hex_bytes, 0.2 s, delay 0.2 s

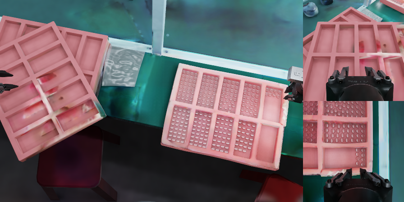R 473 1183 407, -6 99 13, 22 -11 97, 20. L -462 1104 431, 50 82 28, 50 -1 -87, 44. Camera 1249, 0 95 31, 100 0 0

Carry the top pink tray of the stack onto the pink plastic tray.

8617E37EC81781B8019417F880285A80080080094F
